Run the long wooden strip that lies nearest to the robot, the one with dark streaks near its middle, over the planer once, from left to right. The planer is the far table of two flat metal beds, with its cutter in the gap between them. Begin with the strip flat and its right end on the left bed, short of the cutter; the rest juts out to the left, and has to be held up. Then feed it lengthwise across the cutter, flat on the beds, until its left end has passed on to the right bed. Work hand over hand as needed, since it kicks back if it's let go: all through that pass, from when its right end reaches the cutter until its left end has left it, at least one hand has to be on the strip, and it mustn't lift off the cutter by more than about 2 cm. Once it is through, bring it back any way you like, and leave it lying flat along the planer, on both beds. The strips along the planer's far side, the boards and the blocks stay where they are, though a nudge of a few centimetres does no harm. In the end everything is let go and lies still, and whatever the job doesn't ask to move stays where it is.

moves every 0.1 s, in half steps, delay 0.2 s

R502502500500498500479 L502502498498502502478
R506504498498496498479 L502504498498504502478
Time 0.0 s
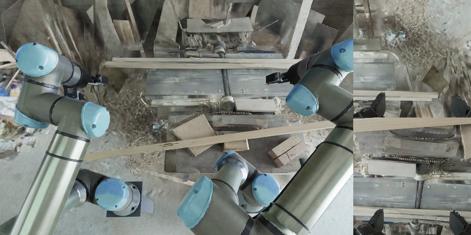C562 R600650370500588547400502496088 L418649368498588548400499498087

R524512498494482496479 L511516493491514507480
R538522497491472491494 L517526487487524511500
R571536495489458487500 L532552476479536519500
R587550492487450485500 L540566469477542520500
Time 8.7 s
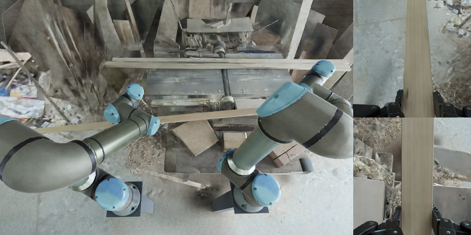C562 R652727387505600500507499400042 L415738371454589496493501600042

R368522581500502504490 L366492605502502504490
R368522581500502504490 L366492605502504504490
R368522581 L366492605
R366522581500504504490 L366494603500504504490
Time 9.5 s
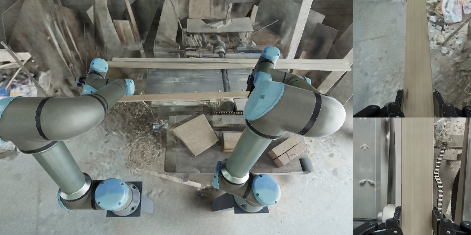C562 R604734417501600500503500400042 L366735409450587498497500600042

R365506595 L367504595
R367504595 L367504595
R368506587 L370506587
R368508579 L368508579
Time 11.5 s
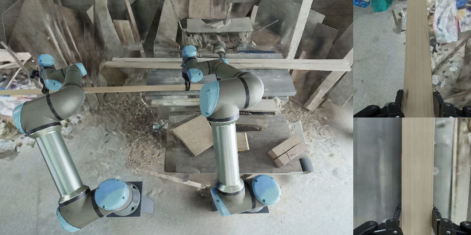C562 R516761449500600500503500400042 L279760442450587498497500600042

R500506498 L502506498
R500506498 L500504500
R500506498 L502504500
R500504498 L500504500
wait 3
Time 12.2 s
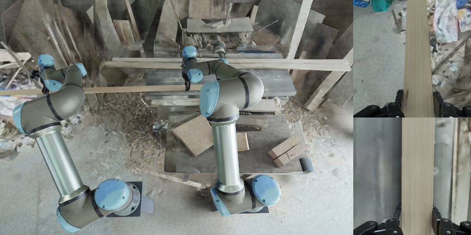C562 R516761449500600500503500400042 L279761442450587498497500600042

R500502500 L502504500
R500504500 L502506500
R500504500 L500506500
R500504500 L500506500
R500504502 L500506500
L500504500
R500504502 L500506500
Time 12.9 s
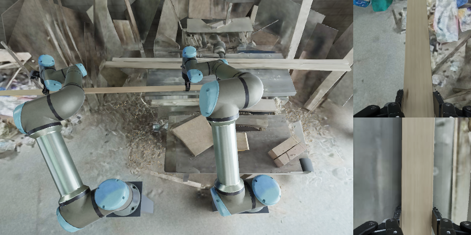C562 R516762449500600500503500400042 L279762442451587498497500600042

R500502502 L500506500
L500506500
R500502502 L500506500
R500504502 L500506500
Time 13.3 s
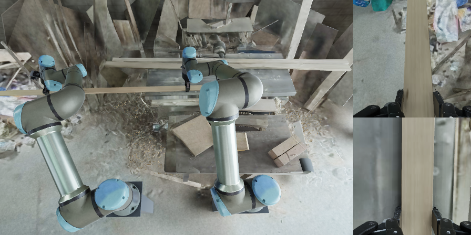C562 R516763449500600500503500400042 L279762442450587498497500600042

R500504500 L500506500
R500504500 L502506500
R500504500 L502506500
R500500500 L500500500
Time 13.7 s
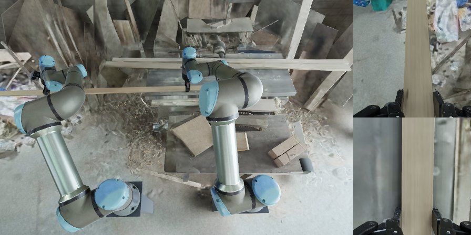C562 R516764449500600500503500400042 L279763442451587498497500600042

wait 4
R500496500 L500496500
R500492500 L500494500
R504490500 L504492500
R508486503 L508488503
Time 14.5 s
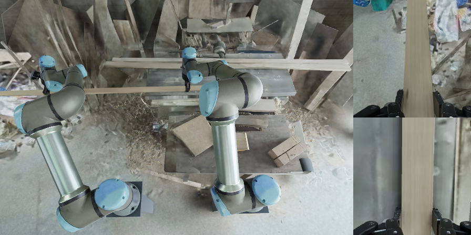C562 R516764449500600500503500400042 L279763442451587498497500600042

R532488504 L532488502
R556490504 L556492504
R592494504 L592496504
R612492508 L612494508
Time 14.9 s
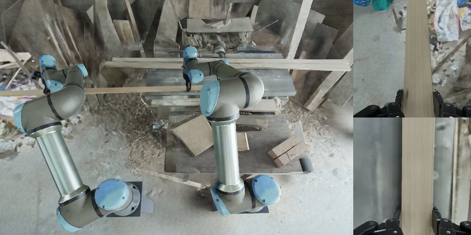C562 R519763449500600499503499400042 L282763441451587498497501600042

R630494507 L630494507
R634494507 L634494507
R638494506 L638494506
R638492508 L638494506
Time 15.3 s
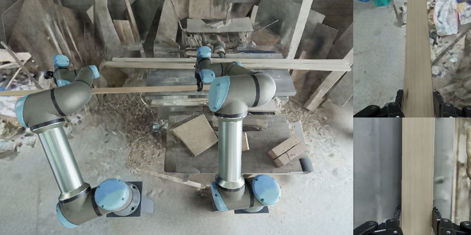C562 R540763449500600499503499400042 L302762442451587498497501600042

R640492508 L640494506
R640494508 L640494508
R638494506 L638496508
R638494506 L638496506
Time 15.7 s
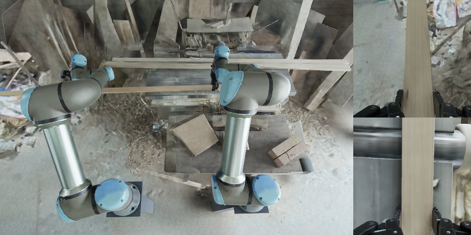C562 R565763450500600499503499400042 L327762443451587498497501600042

R638494506 L638496506
R638494508 L640496504
R638494508 L638496506
R640496508 L640496504
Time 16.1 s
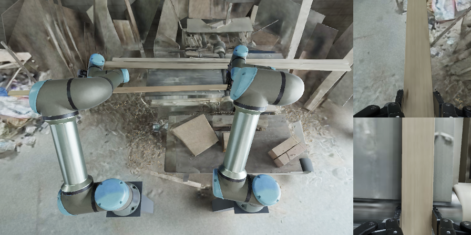C562 R589762451500600499503499400042 L352762444450587498497501600042

R638498506 L640496504
R640498506 L640498504
R630498505 L630498505
R624498507 L624498505
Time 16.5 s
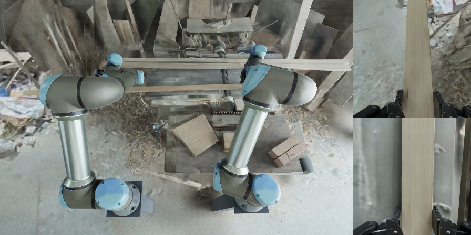C562 R614762452500600500503500400042 L377762445450587498497501600042

R594498505 L594496503
R572498505 L572496501
R536498503 L536498501
R520498503 L520498501
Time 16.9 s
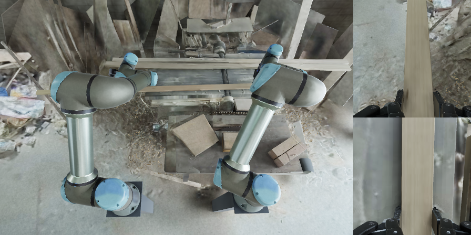C562 R635762452500600500503500400042 L397762445450587498497501600042

R504498500 L506498500
R504498500 L504498500
L504498500
L504498500
L504498500
L502498500
hold
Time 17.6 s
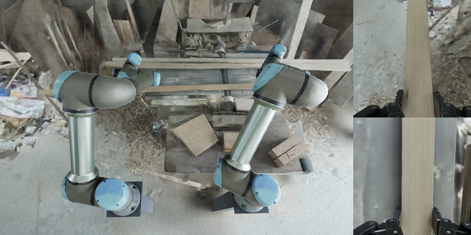C562 R638762452500600500503500400042 L400762445450587498497500600042

hold
L500498500500500500533
L500498502500500500533
L500498502500500500533
L500498502500500500525
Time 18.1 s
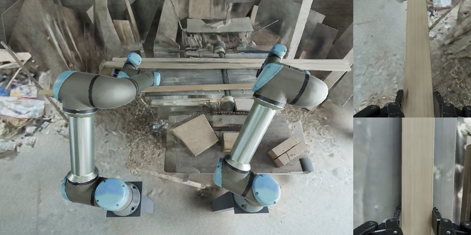C562 R638762452500600500503500400042 L401762445450587498497500600045

R504498500 L500496500500500500514
R508498501 L500494500
R528498502 L492482501500500494500
R546498503 L482474501501500490500
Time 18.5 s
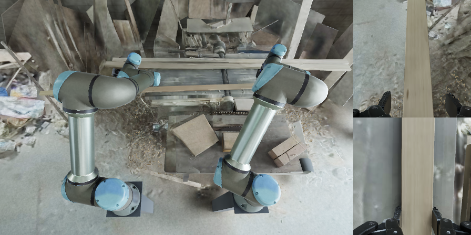C562 R638762452500600500503500400042 L401761445450587498497501600075

R574500503 L452470499502500472500
R590504502 L430474499503500460500
R606502501 L396484499502500444500
R610504502 L380492500502500440500
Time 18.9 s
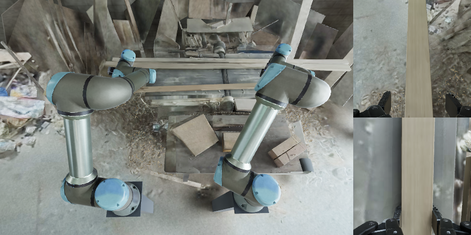C562 R647761453500600500503500400042 L396758445460592498497501600075

R612502502 L362498496503498436500
R612504504 L362504494503498436500
R612502504 L360504494501500436500
R612504502 L360504494503500434500
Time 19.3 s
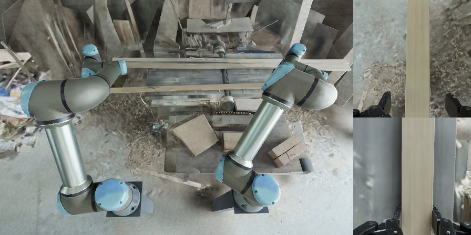C562 R667761454500600500503500400042 L375755445497600500497500600075

R612504502 L370506495503500436500
R612504502 L376510493502498438500
R606502501 L406518495500500450500
R602502501 L428526497501500460500
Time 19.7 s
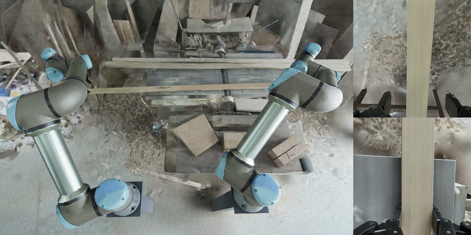C562 R687762454500600500503500400042 L351755444537593501497500600075

R580504500 L464532497500500478500
R564504501 L478532496501500490500
R534504500 L494524496
R520504499 L494518498
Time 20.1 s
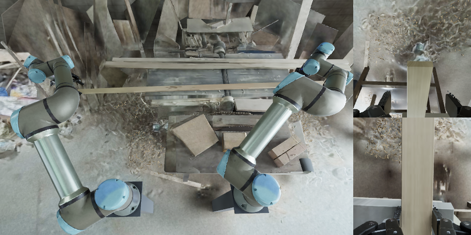C562 R703761455500600500503500400042 L340759444557582502497500600075

R504504498 L496510500
R504504498 L496508498
R502504498 L496504498
L498504498
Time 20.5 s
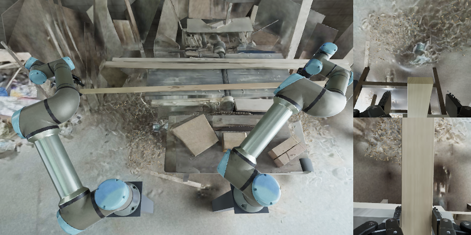C562 R706762455500600500503500400042 L340761444558582501497500600075

L498504498
L498504498
L496504498
L496504498
L498504498
L498504498
L498504498
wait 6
L500502500500500500460
L500500500500500500460
L500500500500500500460
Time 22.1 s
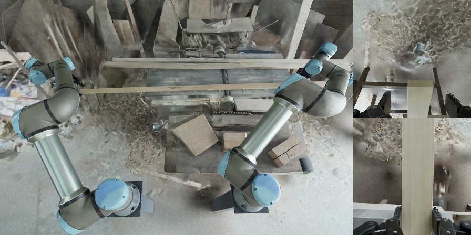C562 R707762455500600500503500400042 L339762443558582502497500600074

L500500500500500500463
L500500500500500500478
L500500500500500500487
L500500500500500500487
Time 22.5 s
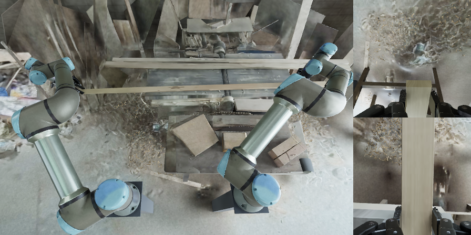C562 R707762455500600500503500400042 L339762444558582502497500600033

L500500500500500500487
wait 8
R500500500500500500534 L500498500
R500500500500500500534 L500496500
R500500500500500500534 L500492500
R500500500500500500526 L500486500
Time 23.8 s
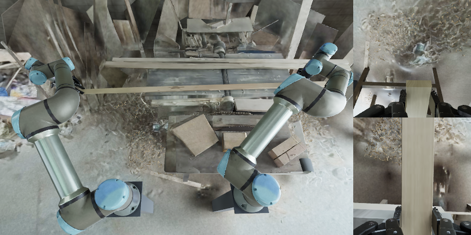C562 R707762455500600500503500400045 L339762444558582502497500600033

R500496500500500500514 L504486500
R500492500 L506488502
R496482502 L526492502
R492470501 L546494505
